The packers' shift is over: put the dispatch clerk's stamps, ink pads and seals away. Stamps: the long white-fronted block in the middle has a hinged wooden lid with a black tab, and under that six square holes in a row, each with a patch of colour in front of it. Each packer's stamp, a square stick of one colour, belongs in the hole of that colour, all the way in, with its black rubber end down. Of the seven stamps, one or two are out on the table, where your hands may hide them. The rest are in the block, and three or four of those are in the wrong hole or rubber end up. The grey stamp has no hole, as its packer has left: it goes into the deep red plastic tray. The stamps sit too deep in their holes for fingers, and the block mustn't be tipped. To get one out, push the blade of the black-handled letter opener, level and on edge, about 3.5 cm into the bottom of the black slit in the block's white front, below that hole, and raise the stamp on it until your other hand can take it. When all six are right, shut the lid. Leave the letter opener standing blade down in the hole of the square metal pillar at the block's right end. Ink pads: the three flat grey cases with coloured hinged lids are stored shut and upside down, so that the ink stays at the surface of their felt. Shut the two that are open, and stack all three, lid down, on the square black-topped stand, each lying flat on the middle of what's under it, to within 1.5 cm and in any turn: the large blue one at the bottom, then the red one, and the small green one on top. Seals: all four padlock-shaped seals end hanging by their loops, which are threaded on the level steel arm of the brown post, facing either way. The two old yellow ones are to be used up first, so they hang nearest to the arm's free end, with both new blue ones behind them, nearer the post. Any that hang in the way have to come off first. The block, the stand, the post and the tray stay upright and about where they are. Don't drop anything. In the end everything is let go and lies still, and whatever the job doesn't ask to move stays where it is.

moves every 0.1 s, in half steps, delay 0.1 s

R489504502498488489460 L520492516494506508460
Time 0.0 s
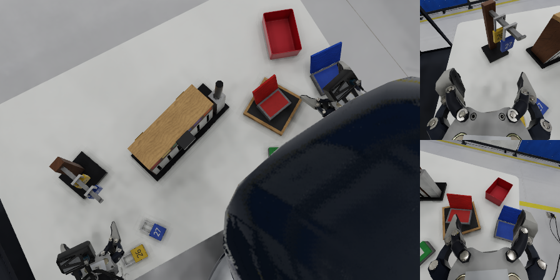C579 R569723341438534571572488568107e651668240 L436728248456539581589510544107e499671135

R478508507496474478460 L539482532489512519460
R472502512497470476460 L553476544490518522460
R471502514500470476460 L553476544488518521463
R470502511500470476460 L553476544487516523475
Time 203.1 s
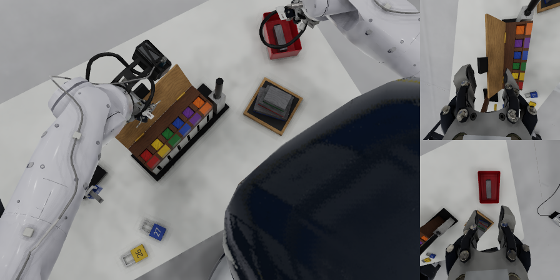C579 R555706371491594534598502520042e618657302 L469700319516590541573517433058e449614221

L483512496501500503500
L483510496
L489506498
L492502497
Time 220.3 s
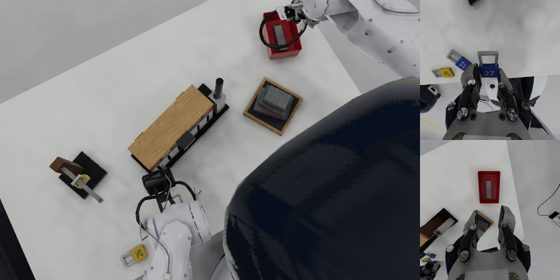C579 R555706371491594534598502520042e618657302 L489741257494599509593503536034e477679174

L508518491480536501490e435464555
L507520493480534501490
L507520493478534500490
L513522492478534497490e471470563
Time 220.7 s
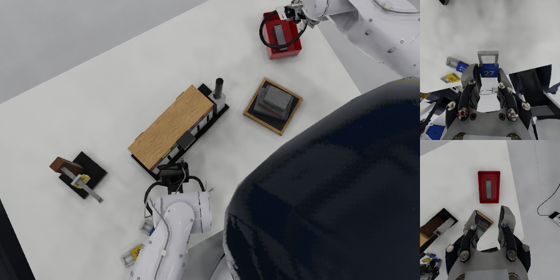C579 R555706371491594534598502520042e618657302 L492745255496600496599504511034e466673184

L511520495480536498490
L511522495480534498490
L509534494484526499490
L503542495489518502490
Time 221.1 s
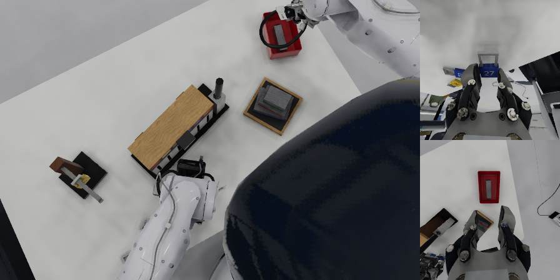C579 R555706371491594534598502520042e618657302 L495750255496598482599501484034e463668197

L503534492492510502490e496484534
L502518497496504499490e485476529
L491510499
L495508497499502502520
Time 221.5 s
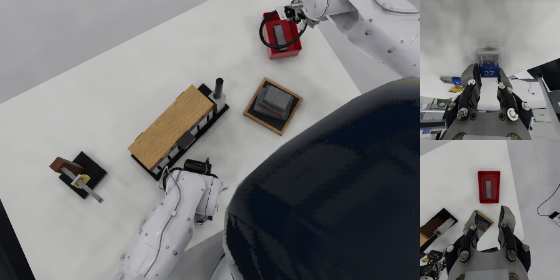C579 R555706371491594534598502520042e618657302 L496755254496598479598500480034e463666202

L501504496500502500520
L502502497500502500517
L502500497500502500506
L499502497
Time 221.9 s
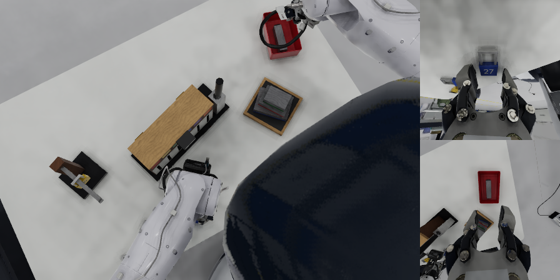C579 R555706371491594534598502520042e618657302 L496755254495598479598501480052e463666202

hold
hold
hold
L499476497
L499450497
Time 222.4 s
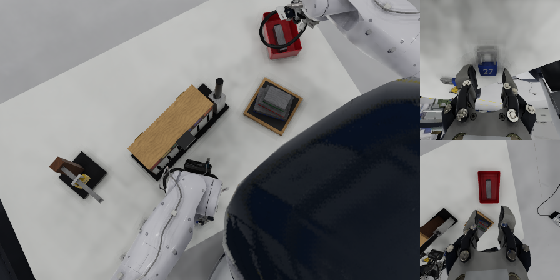C579 R555706371491594534598502520042e618657302 L496755253495598479598501479052e463666202

L501462506e476472513
L502486508e485480514
L494498501
hold
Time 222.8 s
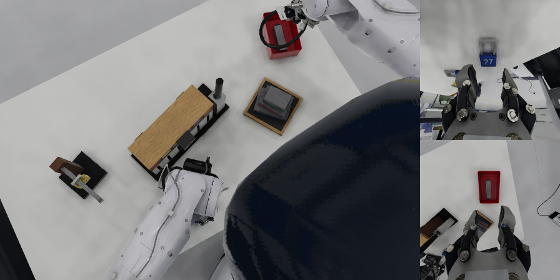C579 R555706371491594534598502520042e618657302 L496749254495598479598500479052e460662203

hold
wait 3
L486494503514492505500
L474490506528486512500
L469490503533486513500
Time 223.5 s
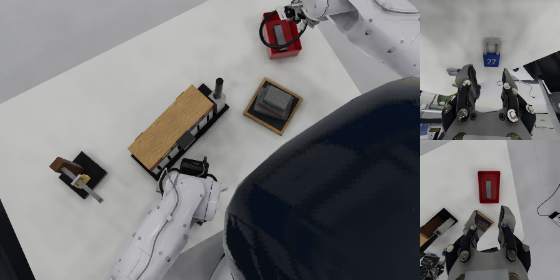C579 R555706371491594534598502520042e618657302 L493748255492599486599505484052e458662200

L473488503532486510500e466478457
L470488501531486512500e470478460
L467486502533488513500
L473488501532486510500
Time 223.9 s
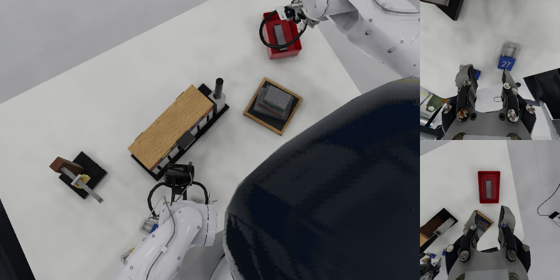C579 R555706371491594534598502520042e618657302 L486746257483598510598517498052e452659190

L472490498531486512500
L472490502531486512500
L472490502531486512500
L469488503531486512500e518520439
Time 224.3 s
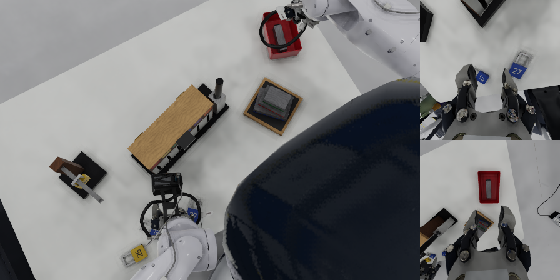C579 R555706371491594534598502520042e618657302 L479743258472591531596525514052e451658180

L470488501532486510500e525526435
L470490498532482510500
L468490500531482512500
L469490503531484512500
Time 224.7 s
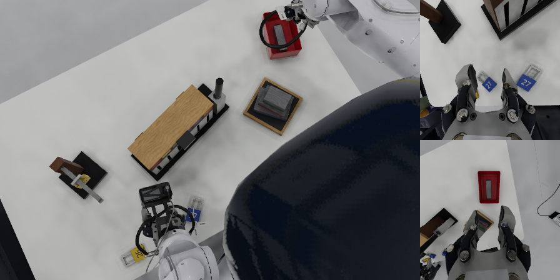C579 R555706371491594534598502520042e618657302 L473740260460578548591528531052e455662169

L464492499531484512500e555536434
L465494498532482510500
L467494499531482512500
L464494499531482512500
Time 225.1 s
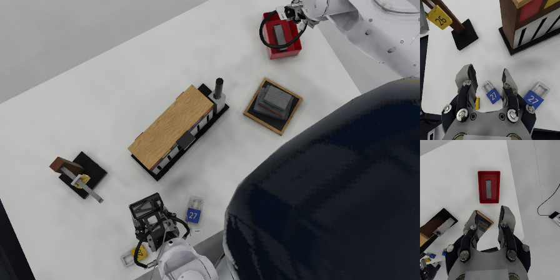C579 R555706371491594534598502520042e618657302 L466737261448560561584526547052e464668158

L464494499531482512500
L463494497531482512500e582534469
L465496498531484512500e596536474
L461498493529482510500
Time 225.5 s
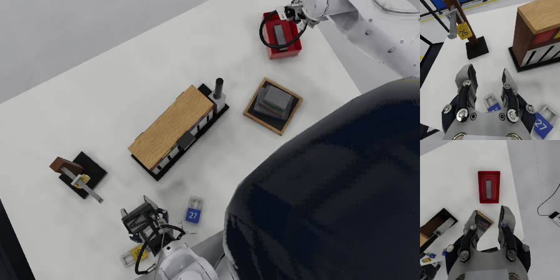C579 R555706371491594534598502520042e618657302 L459733263436538567577520561052e478674152

L458496493529480510500
L463496497528482509500e580526514
L471500497523486509500e575522518
L474502492518488505500
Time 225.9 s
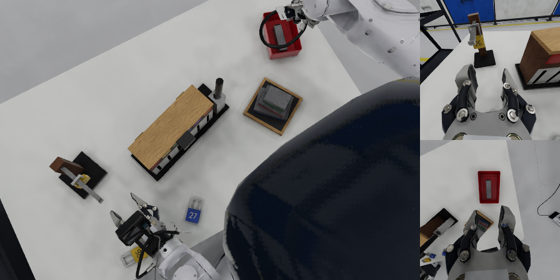C579 R555706371491594534598502520042e618657302 L452730264427517566568511572052e494680153

L485504494509492501500
L488502496508494503500
L486498500511494505500
L484500499512492504500e537510523
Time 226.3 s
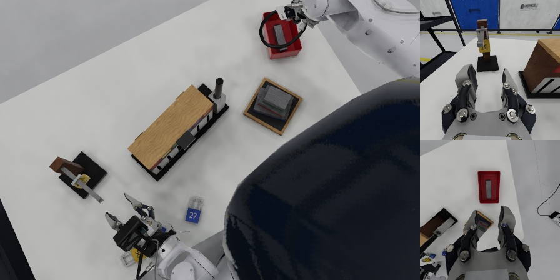C579 R555706371491594534598502520042e618657302 L449730263423508563564506577052e500682156

L484498501514492505500e538510526
L483502496512492504500
L488504496506496502500
L495504497
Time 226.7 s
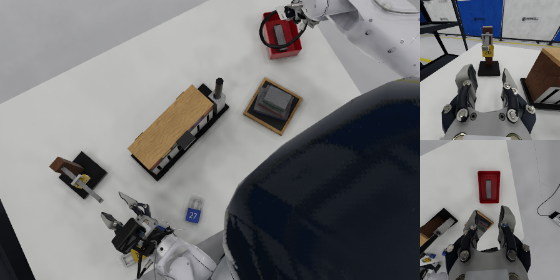C579 R555706371491594534598502520042e618657302 L446729264421500561561501579052e505684160

hold
hold
hold
L482502512
L464502524498498499500
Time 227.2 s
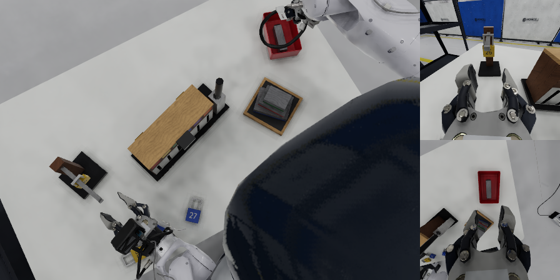C579 R555706371491594534598502520042e618657302 L445729264420500560560500580052e505684161

L454498531
L454498531
L453500533
L451500532
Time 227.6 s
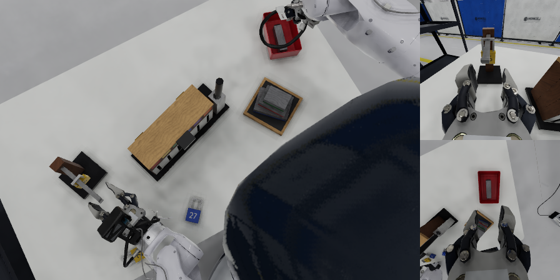C579 R555706371491594534598502520042e618657302 L437729270420501560560500580052e501685167

L452498530
L454500531
L472500520500498500460
L489500505500498500460
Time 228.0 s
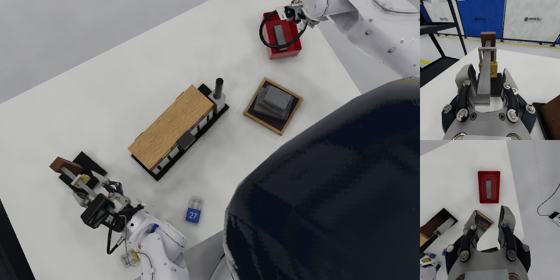C579 R555706371491594534598502520042e618657302 L428729276420500560560501580047e496685174

L500502500500500500460
L501502498500500500467
L501504498498500499467
L500502500498500499467
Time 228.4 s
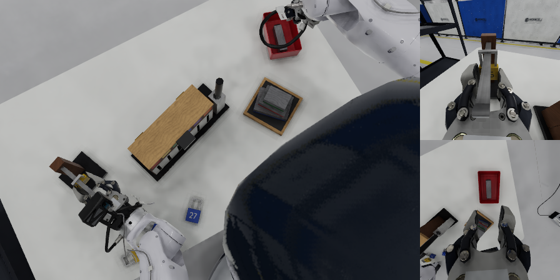C579 R555706371491594534598502520042e618657302 L428729277420500559559500580034e496685175

L516494487
L531484476
L546484469
L551488465
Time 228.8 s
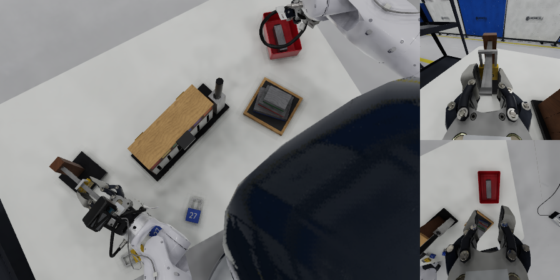C579 R555706371491594534598502520042e618657302 L432728273419501559559501581034e498685170

L556496461
L556496461
L550500459497502498490e533490452
L541504458490504493490e527486446
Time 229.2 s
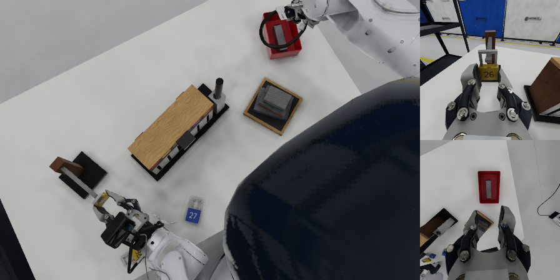C579 R555706371491594534598502520042e618657302 L442727265420502559560501580034e503683161

L520510453481506485490
L503510453476510481490
L499508456474512482490
L502508458474512482490
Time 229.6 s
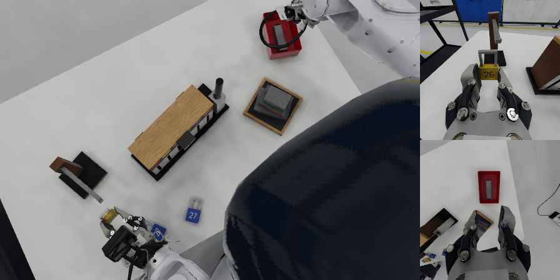C579 R555706371491594534598502520042e618657302 L446731255424521562564506577034e502679148

L503508461474512482490
L500510461472512481490e469464454
L495510465472512481490e467466463
L488508468474510482490
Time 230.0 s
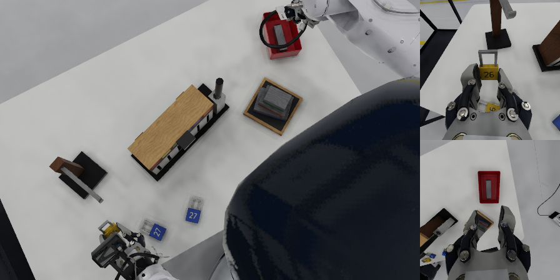C579 R555706371491594534598502520042e618657302 L447736246435546560572511569034e493671138

L485506475474512482490
L484508477474512482490
L480508479474512482490
L481508482474512482490
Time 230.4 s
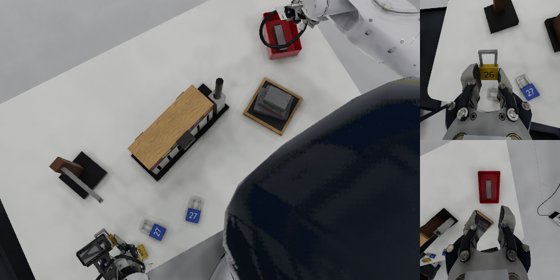C579 R555706371491594534598502520042e618657302 L445740240448567553579513560034e483665134

L480506484474512482490
L480508484474510482490
L476508486473510483490
L473510486473512483490
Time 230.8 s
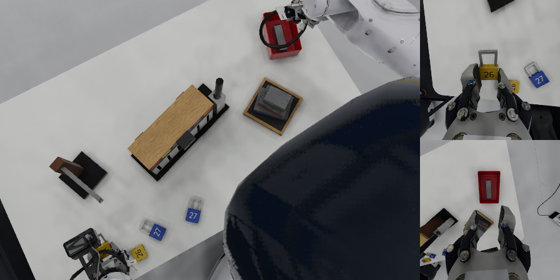C579 R555706371491594534598502520042e618657302 L442743235464584540585512551034e473661136

L470510491474512482490
L468514493472510481490
L466514496471510482490
L465514498471510482490
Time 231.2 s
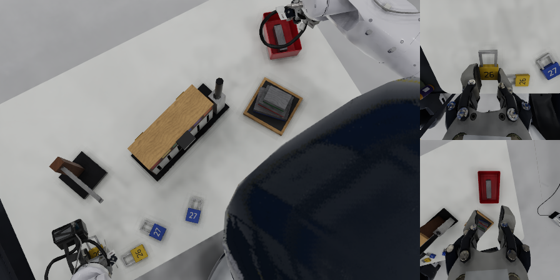C579 R555706371491594534598502520042e618657302 L437746232481595524591508541034e465661144

L466514501472510481490
L468516504472510481490
L472528505479506485490
L482536505487504491490
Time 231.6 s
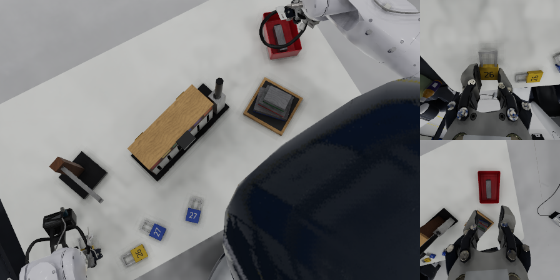C579 R555706371491594534598502520042e618657302 L431750231496600504594503533034e459664157

L492532497492504494490
L497518501
L499510502
L501506503500500500520e492494504
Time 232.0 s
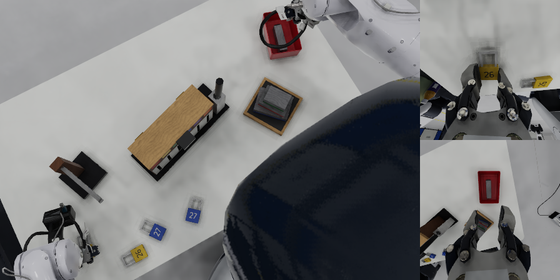C579 R555706371491594534598502520042e618657302 L429755231499600499595501531034e459665164

L502502501500500500520e491492503
L497498498499500502517
L498500499499500502507
hold
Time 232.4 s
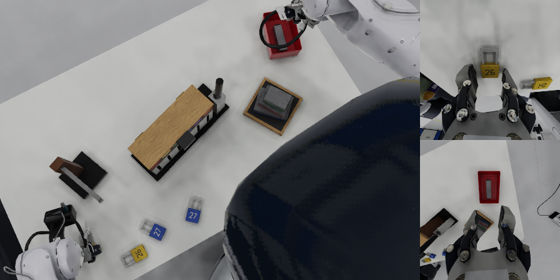C579 R555706371491594534598502520042e618657302 L430756231499600499595501532052e458665164

hold
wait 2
L500474500
L500448500
L496462502
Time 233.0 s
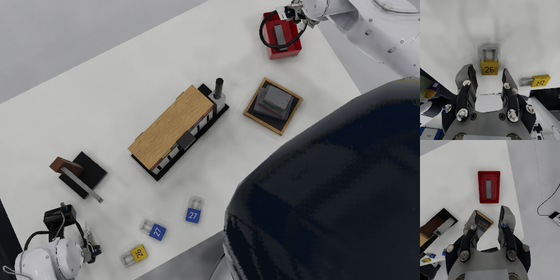C579 R555706371491594534598502520042e618657302 L430753231499600498595501532052e458664163

L497488501
L501500498
hold
hold
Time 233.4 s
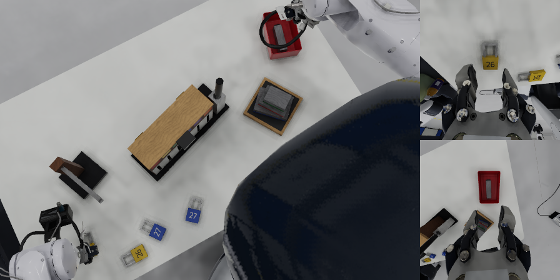C579 R555706371491594534598502520042e618657302 L429749231499600499595501531052e457662161

hold
L524478490501502498500
L548456477503504499500
L561452479506508502500
L568456486508508503500
L572470498509510501500e489464466
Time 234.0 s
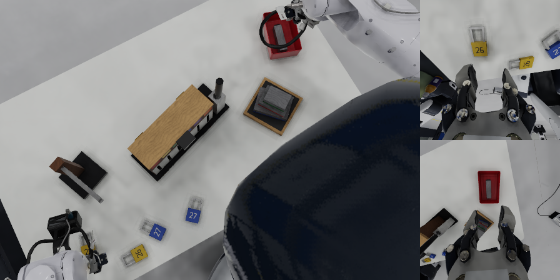C579 R555706371491594534598502520042e618657302 L439742228498600502596501529052e456658153

L572482508509512501500e489472480
L571492513506512502500
L574498517509512501500
L573500521509512501500
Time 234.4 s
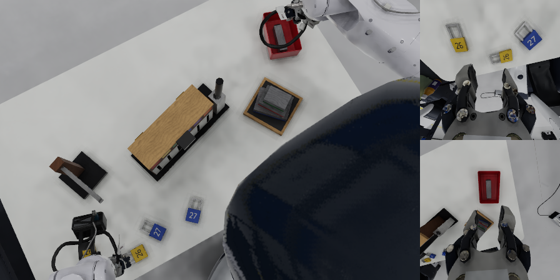C579 R555706371491594534598502520042e618657302 L454738230496599509598502522052e456655149

L575502522506512499500
L575502525504514498500
L573500524503514499500
L575500525500516500500e503522531
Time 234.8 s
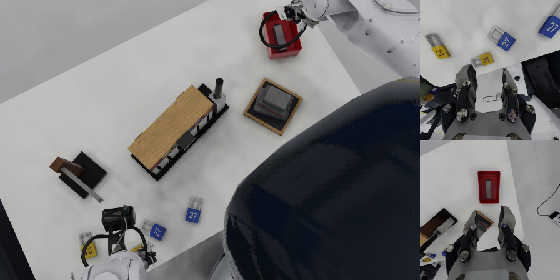C579 R555706371491594534598502520042e618657302 L466738234497599512599502514052e458658150

L575500525497518498500e502522540
L571500527494520498500
L571500527493520500500
L572504530493520500500
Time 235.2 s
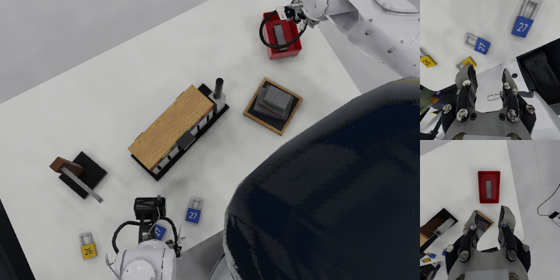C579 R555706371491594534598502520042e618657302 L480738239498600509600502501052e459663158

L569506530491520499500e504522568
L541504521494512498500e488502550
L526508523494512501500
L527514528494512501500
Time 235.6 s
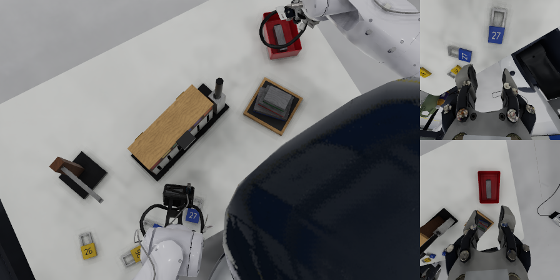C579 R555706371491594534598502520042e618657302 L491738243499600504600501490052e460668169

L532514532496512499500
L515508517497506501500e486490539
L506510516497504501500e477482537
L496512517498506503500
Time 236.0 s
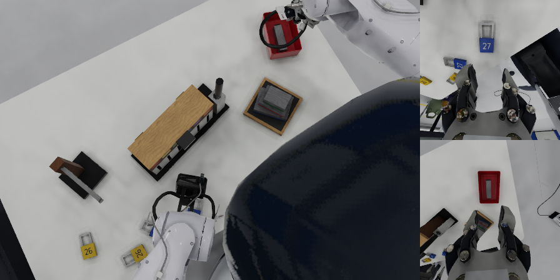C579 R555706371491594534598502520042e618657302 L496740248500600501599500484052e461669177

L502512518
L506510516498504499500
L503510514e486484531
L503510514e480480532
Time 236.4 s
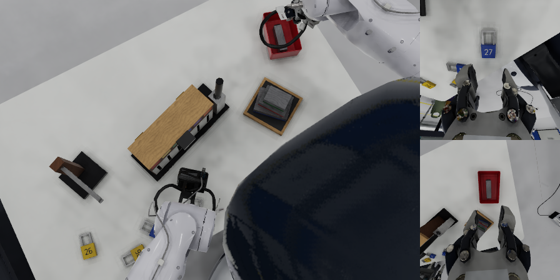C579 R555706371491594534598502520042e618657302 L496742252500600500598500482052e460668182

L495508511498504503500
L499510512
L503506509
Le493492510
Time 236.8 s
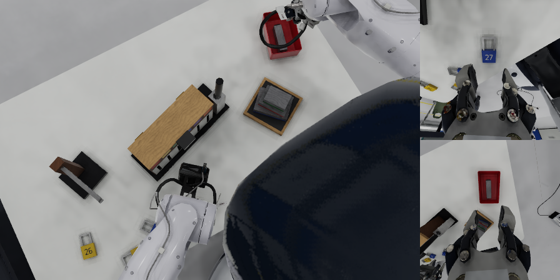C579 R555706371491594534598502520042e618657302 L496744254499600499598501481052e458666187

Le493490507
hold
hold
hold
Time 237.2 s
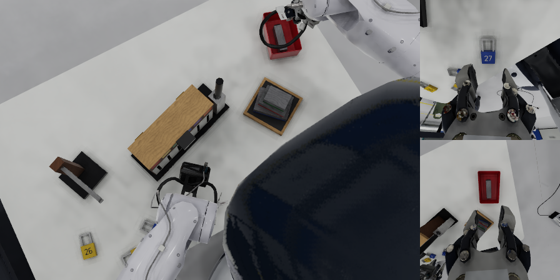C579 R555706371491594534598502520042e618657302 L496744254499600499598500480052e457665188

L497524501500502500500
L498548503
L501558498
L504558498
L502536497499502502460e504500512
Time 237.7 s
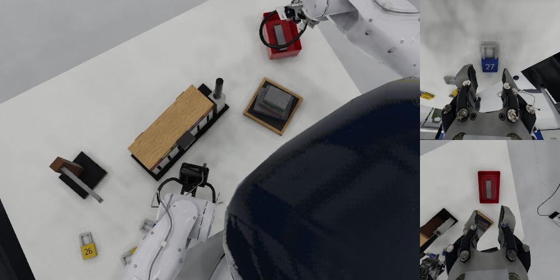C579 R555706371491594534598502520042e618657302 L495753255499600500598501480052e459667189

L504512498499502502460e496494512
L501500503500502500460
L503502499500500500470
L503502499500500500470
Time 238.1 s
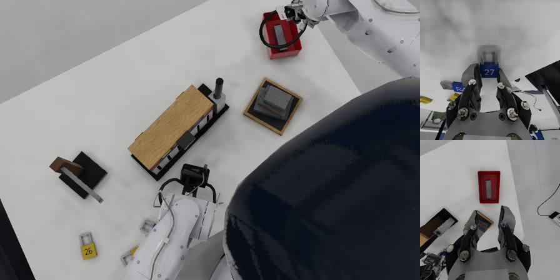C579 R555706371491594534598502520042e618657302 L495756255499600499598501479032e459667190

L503502499500500500470
L496480499506498502490
L490458500512494504490
L478460504522488508490
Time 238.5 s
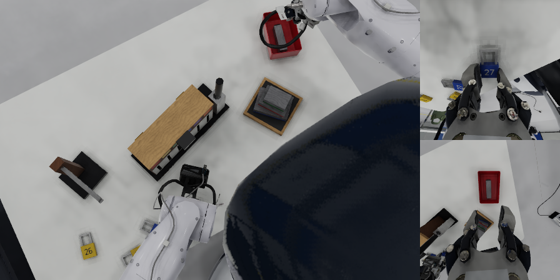C579 R555706371491594534598502520042e618657302 L495753255498600502598503481032e458666188

L471470507529484510490
L470478501529484510490
L472480502530484509490
L471480504532482510490
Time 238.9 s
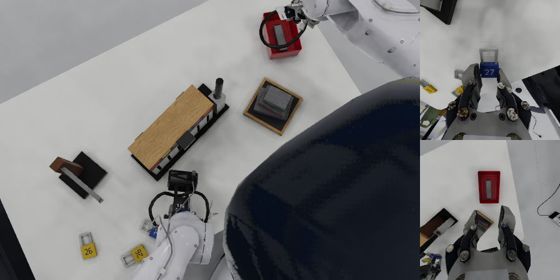C579 R555706371491594534598502520042e618657302 L488748256488597522599513494032e455664179

L470482501529482510490
L472482502529484510490
L469482503529484510490
L468482500529482510490
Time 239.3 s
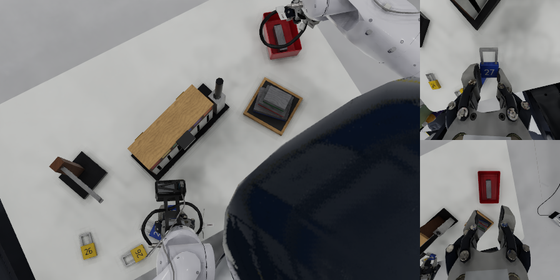C579 R555706371491594534598502520042e618657302 L482745258477588541597521510032e455663169

L468482500531482512490
L470482501529482510490e530516450
L468484500529482510490e538520448
L467484502530480509490
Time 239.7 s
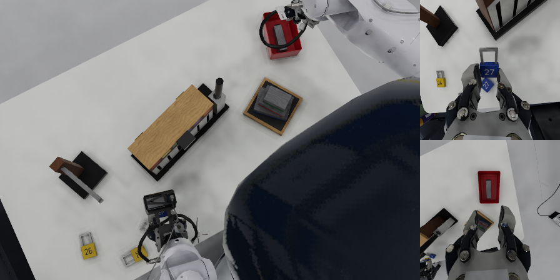C579 R555706371491594534598502520042e618657302 L475740259463574556593525528032e459664161

L467486499529482510490
L467484502529482510490e552524460
L467486499528482509490e566530458
L465486498529480508490
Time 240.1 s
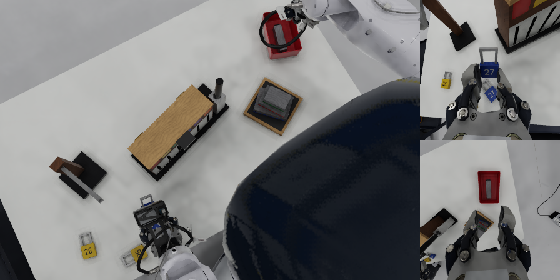C579 R555706371491594534598502520042e618657302 L468736260450556566586524544032e467668153

L462486498529480510490
L462486498529480510490
L462488498529480510490e591532485
L462488498529480510490e602534490
